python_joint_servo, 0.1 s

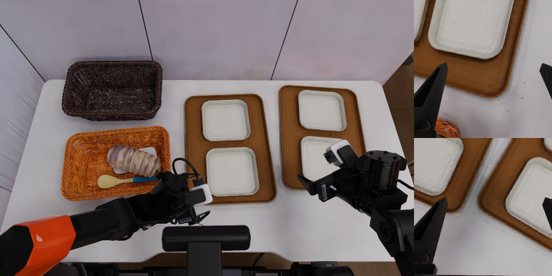R joints 3 67 -59 36 17 -17, 246 -273 184, 65 30 -69, 42 -91 1, 93. L joints -59 91 -51 0 4 22, 206 9 106, 39 -61 -69, -92 -28 -27, 93. Camera -1 3 860, 44 -1 -90, -1 -100 1
right.servo_j([0.044, 1.161, -1.023, 0.625, 0.292, -0.290])
right.gripper.move(0.093)
left.servo_j([-1.034, 1.596, -0.898, 0.007, 0.062, 0.391])
left.gripper.move(0.093)

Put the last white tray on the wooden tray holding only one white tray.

right.gripper.move(0.094)
left.servo_j([-1.024, 1.566, -0.894, 0.033, 0.063, 0.383])
left.gripper.move(0.094)
